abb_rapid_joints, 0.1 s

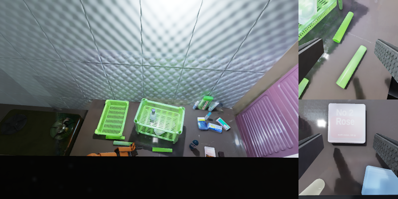R joints 78 -57 -106 -98 16 56 31, 250 -419 38, 41 -5 -91, -13 -99 0, 71. L joints -67 -80 146 -118 1 56 20, 239 30 136, 23 -64 -74, -94 -33 0, 71. Torso joints 197. Base. Camera 57 0 944, 59 0 -81, 1 -100 0
T_ROB_R: MoveAbsJ [78.5,-56.6,-106.0,-98.4,15.9,55.6,30.7], vmax, fine, tool0;
T_ROB_R: g_MoveTo 70.6;
T_ROB_L: MoveAbsJ [-67.0,-80.4,146.4,-117.9,0.7,56.4,20.2], vmax, fine, tool0;
T_ROB_L: g_MoveTo 71.1;
Set_torso [197.0];
Set_base [0.0,0.0,0.0];

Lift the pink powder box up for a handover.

T_ROB_R: MoveAbsJ [78.8,-56.7,-106.2,-97.5,15.9,54.9,30.6], vmax, fine, tool0;
T_ROB_R: g_MoveTo 72.4;
T_ROB_L: g_MoveTo 72.6;
